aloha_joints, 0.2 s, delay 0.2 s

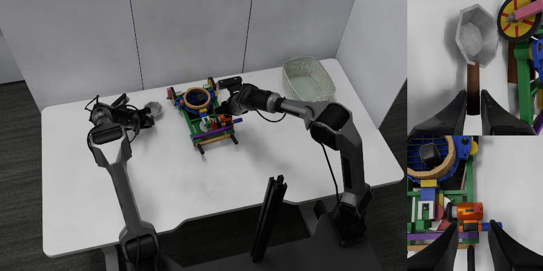R joints 40 114 -88 -25 44 46, 420 -48 135, 51 5 -86, 11 -99 0, 32. L joints 12 134 -95 -55 58 38, 494 227 42, 24 -66 -71, -2 -74 68, 14. Camera -433 230 1231, 57 -12 -81, -21 -98 0
[0.208, 2.344, -1.658, -0.960, 1.012, 0.660, 0.14, 0.692, 1.993, -1.529, -0.438, 0.766, 0.808, 0.32]

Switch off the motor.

[0.208, 2.344, -1.658, -0.960, 1.012, 0.660, 0.00, 0.692, 1.993, -1.529, -0.438, 0.766, 0.808, 0.33]
